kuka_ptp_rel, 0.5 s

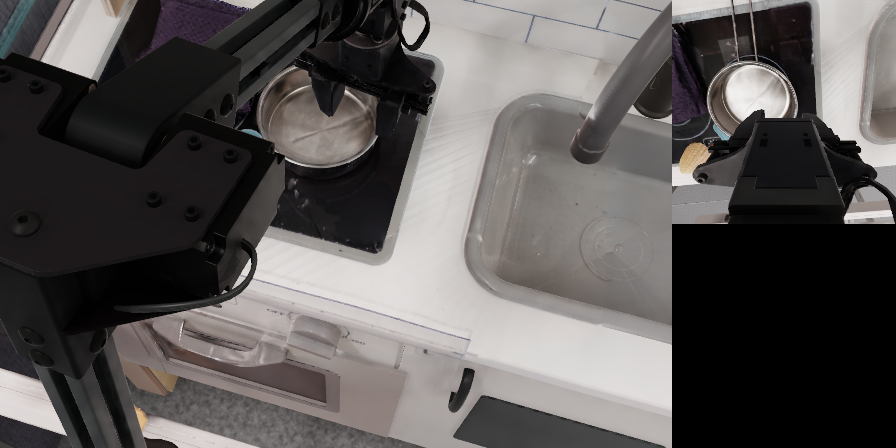R joints -5 14 17 4 59 -1, 319 -22 134, 0 0 -100, -11 -99 0, 38. Camera -1 -104 659, 39 12 -91, 30 -95 0

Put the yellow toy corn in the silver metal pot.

PTP_REL {A1 11.03, A2 -5.75, A3 7.10, A4 0.55, A5 -1.75, A6 -5.41}
GRIP(55.6)
